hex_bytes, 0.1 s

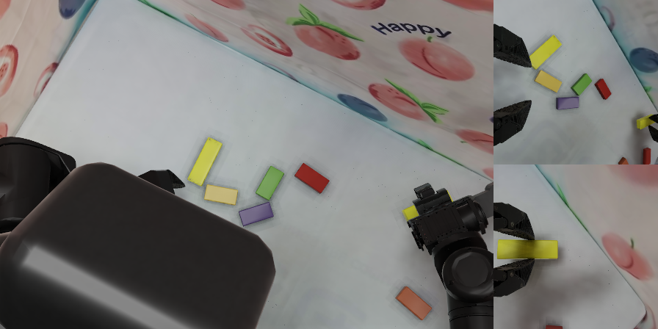R 335 1118 115, 19 96 21, 41 12 -90, 30. L -107 1072 120, 55 82 18, 31 0 -95, 52. Camera 1168, 0 99 17, 100 0 0

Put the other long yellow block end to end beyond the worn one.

7A576D7BA8267F17F0CD18008008008008008006EA
